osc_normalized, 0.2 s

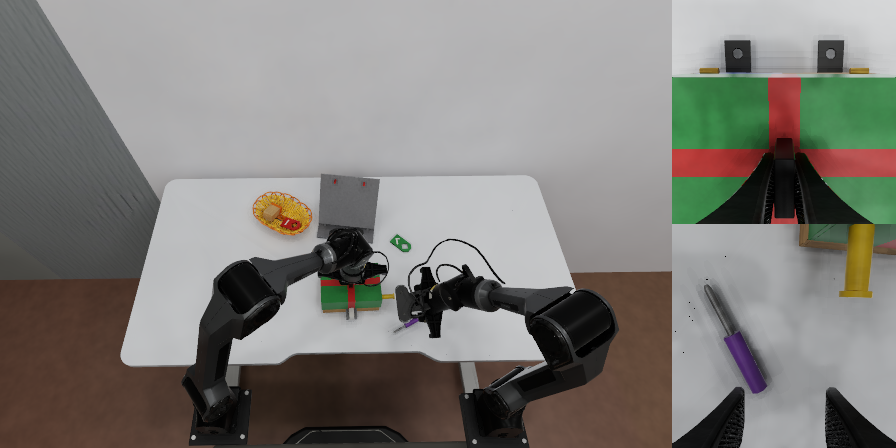R 218 -158 73, 20 18 -96, 97 7 22, 37. L 284 8 94, 18 1 -98, 5 -100 0, 10. Camera -156 42 1027, 54 0 -84, 1 -100 0

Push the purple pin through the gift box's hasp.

[-0.038, 0.034, -0.070, -0.143, 0.114, 0.272, 0.25, 0.000, 0.000, 0.000, 0.000, 0.000, 0.000, 1.00]
